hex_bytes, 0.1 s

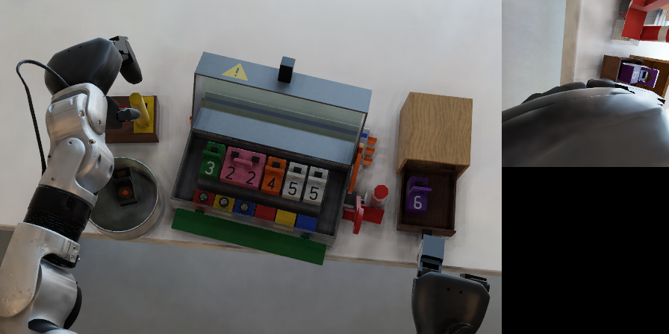R 227 993 184, -9 75 66, -6 -66 75, 0, tips -28 81 130, -25 84 122, -56 38 53. L -147 898 374, 53 85 1, -1 0 100, 35, tips 30 60 129, 31 103 126, 58 42 50. Camera 1020, 0 95 30, 100 0 0

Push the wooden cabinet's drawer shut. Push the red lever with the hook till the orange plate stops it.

7EC83983A800800800FFF8008008008008008008008008008067FD83280080080092E800800800800800800800800800
